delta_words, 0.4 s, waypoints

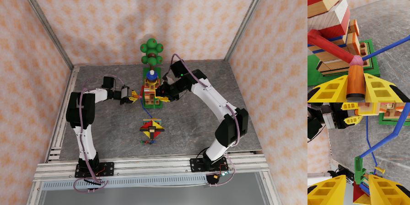R 30 723 471, -68 73 2, 73 68 5, 31. L -112 875 571, 94 33 10, 1 24 -97, 20. Camera 956, 0 85 52, 100 0 0

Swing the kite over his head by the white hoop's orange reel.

R left 7 down 10 away 4 tipaway 0 close 1 L down 3 away 4 tipaway 1 close 6
